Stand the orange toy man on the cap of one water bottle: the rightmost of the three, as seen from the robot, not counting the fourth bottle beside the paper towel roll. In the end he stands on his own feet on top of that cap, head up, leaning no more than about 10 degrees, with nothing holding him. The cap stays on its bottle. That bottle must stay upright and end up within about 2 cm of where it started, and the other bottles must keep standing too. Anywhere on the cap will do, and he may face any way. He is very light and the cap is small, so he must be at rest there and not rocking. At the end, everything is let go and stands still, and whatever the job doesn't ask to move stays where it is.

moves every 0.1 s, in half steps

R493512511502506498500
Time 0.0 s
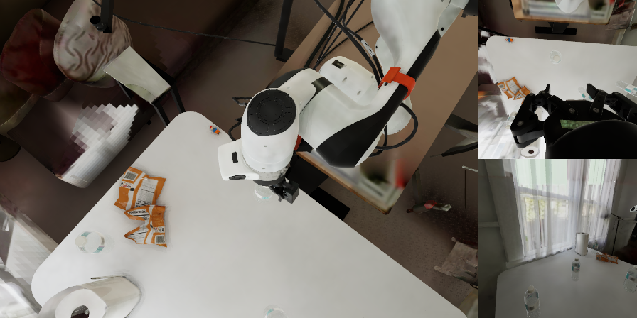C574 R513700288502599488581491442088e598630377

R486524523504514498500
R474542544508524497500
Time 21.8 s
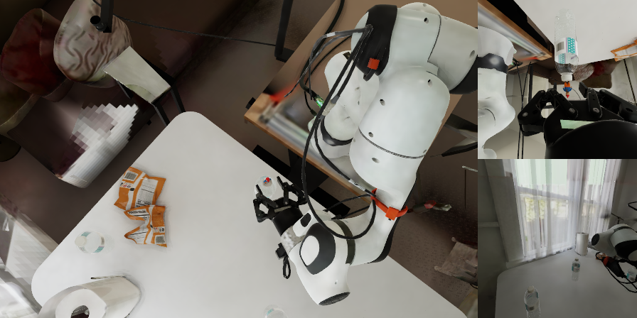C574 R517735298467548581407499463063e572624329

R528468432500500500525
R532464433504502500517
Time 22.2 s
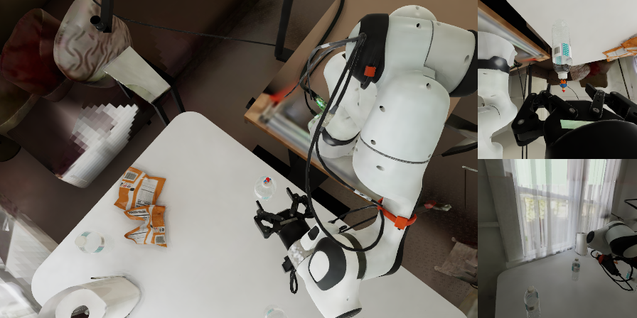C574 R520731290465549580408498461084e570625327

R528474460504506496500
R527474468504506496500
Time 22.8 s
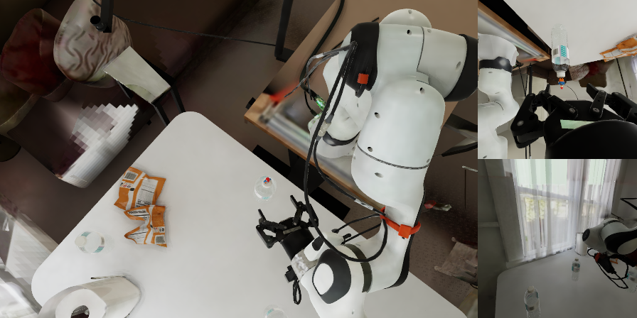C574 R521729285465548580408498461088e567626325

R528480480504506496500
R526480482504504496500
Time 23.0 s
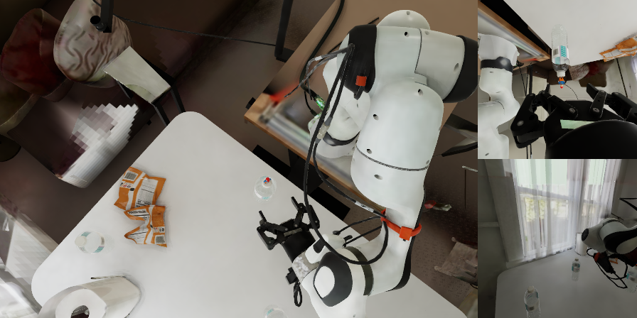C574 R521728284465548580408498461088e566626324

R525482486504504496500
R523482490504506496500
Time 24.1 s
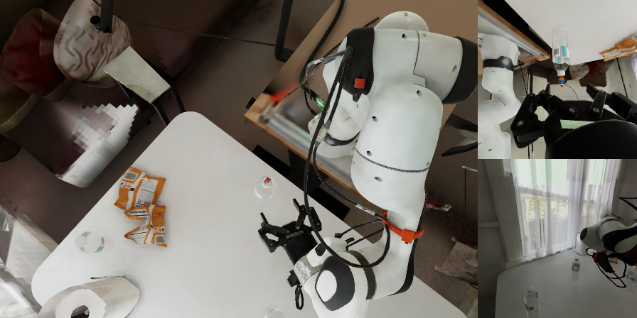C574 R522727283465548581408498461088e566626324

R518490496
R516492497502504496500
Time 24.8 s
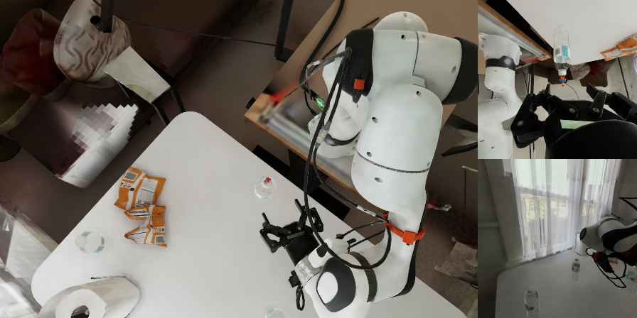C574 R523727282466548581407499462088e566627323

R508494499
R506496499
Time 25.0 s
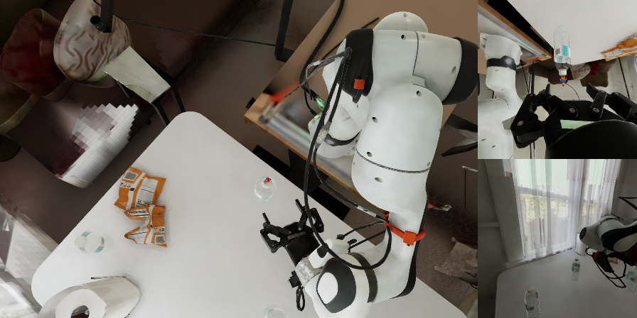C574 R524726282467548581407499462088e566627323

R506498499
R506498499
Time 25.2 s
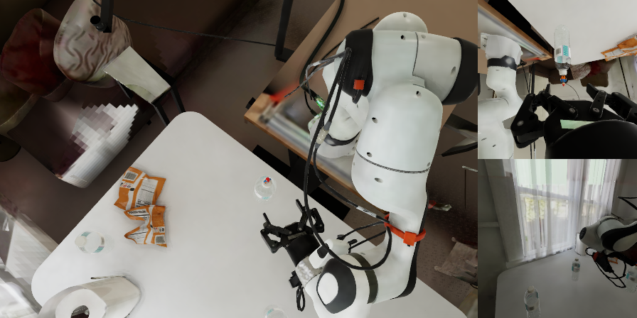C574 R524726282467548581407499463088e565627323

R504498500
hold
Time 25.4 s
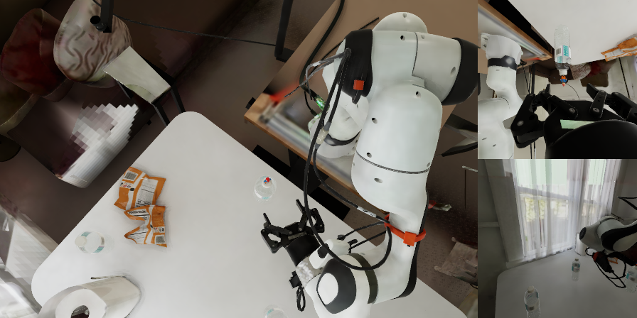C574 R524726282467548581407499463088e565627323

hold
hold
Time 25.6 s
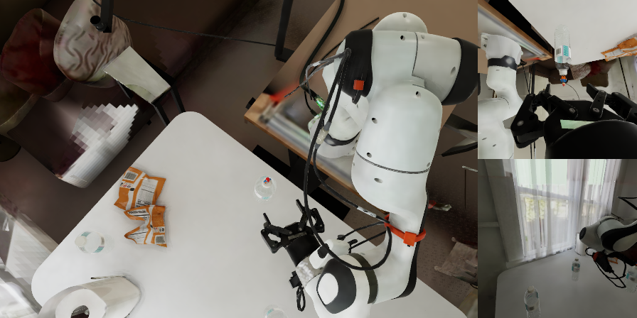C574 R524726282467548581407500463088e565627323

hold
hold
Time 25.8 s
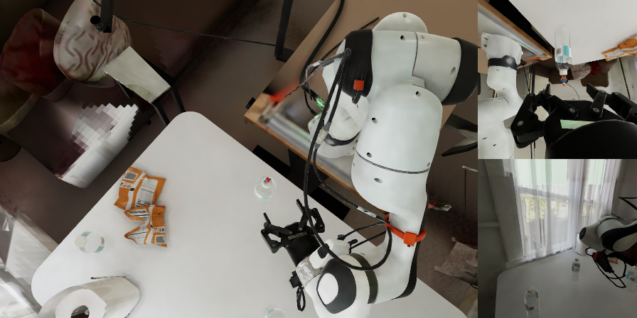C574 R524726282467548582407500463088e565627323

hold
hold
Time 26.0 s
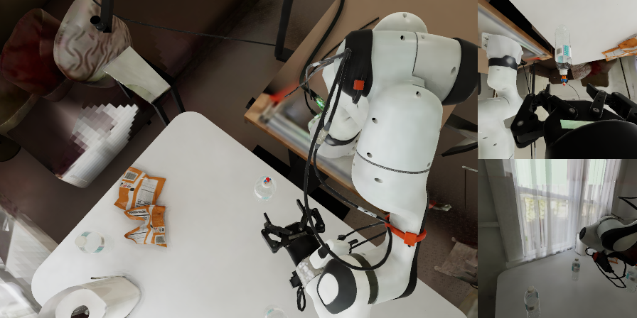C574 R524726282467548582407500463088e565627323

hold
hold
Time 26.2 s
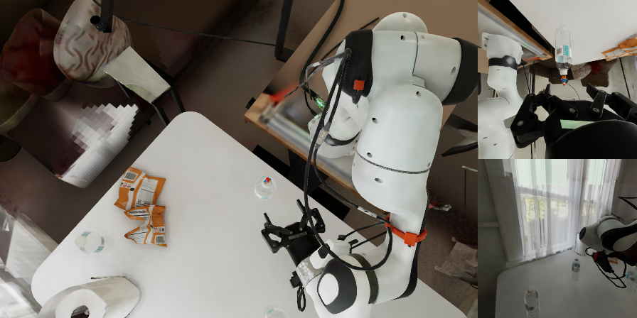C574 R524726282467548582407500463088e565627323

hold
hold
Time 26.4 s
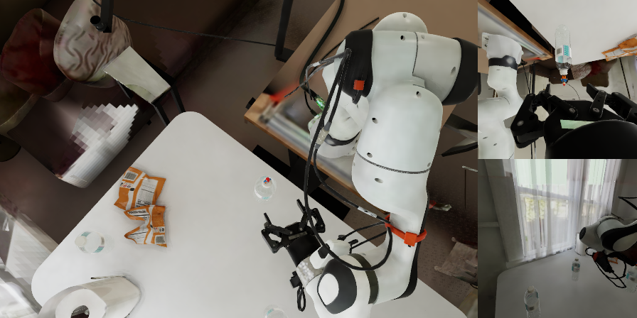C574 R524726282467548582407500463088e565627323

done
